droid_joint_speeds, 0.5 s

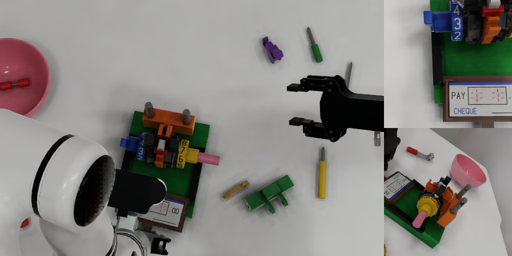R joints 67 76 -57 63 -97 -74 -22, 394 -169 173, 36 77 -53, 80 4 59, 46. L joints -111 -111 31 -103 -24 31 13, 247 70 41, 25 -9 -96, -31 -95 1, 20. Camera 102 9 1035, 30 -3 -95, -9 -100 0

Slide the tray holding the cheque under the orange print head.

[0.00, 0.00, 0.00, 0.00, 0.00, 0.00, 0.00, 0.28, -0.02, -0.03, 0.00, 0.02, -0.02, -0.02, 0.00, 0.84]
